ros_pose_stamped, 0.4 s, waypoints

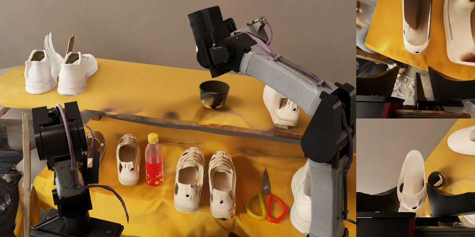R 346 25 466, 98 -9 -19, -21 -51 -83, 66. L 199 416 38, 68 21 -70, 30 -96 0, 86. Camera -592 -130 827, 82 23 -52, 27 -96 0
right_pose: {position: {x: 0.3460, y: 0.0249, z: 0.4663}, orientation: {x: -0.658, y: 0.404, z: -0.569, w: 0.282}}
right_gripper: {position: 0.0661}
left_pose: {position: {x: 0.1991, y: 0.4158, z: 0.0384}, orientation: {x: -0.912, y: -0.139, z: -0.383, w: 0.056}}
left_gripper: {position: 0.0864}

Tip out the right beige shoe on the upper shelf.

right_pose: {position: {x: 0.3588, y: -0.0466, z: 0.4672}, orientation: {x: -0.693, y: 0.331, z: -0.594, w: 0.238}}
right_gripper: {position: 0.0257}
left_pose: {position: {x: 0.2029, y: 0.4164, z: 0.0413}, orientation: {x: -0.912, y: -0.129, z: -0.387, w: 0.052}}
left_gripper: {position: 0.0870}
